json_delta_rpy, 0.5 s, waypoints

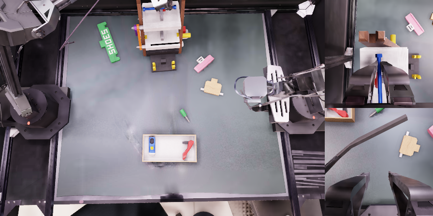R -17 -237 185, 0 34 -94, 100 0 0, 29. L 321 -4 181, 0 -38 -92, -100 -6 2, 3. Camera -160 30 802, 21 0 -98, -2 -100 0

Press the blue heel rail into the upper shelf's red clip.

{"right": {"position": {"x": 0.0, "y": -0.1, "z": -0.1}}, "left": {"position": {"x": 8.6, "y": -0.6, "z": 10.2}, "rotation": {"roll": -1.5, "pitch": -1.0, "yaw": 0.8}, "grip": 0.00}}
